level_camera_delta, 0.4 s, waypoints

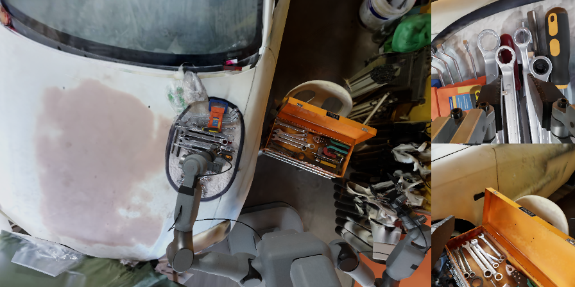R 757 1360 -91, -49 26 83, 86 1 51, 100. L 11 1373 53, 29 91 30, -29 38 -88, 23. Camera 1492, 0 100 5, 100 0 0

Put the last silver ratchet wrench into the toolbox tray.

L355523507500499500499
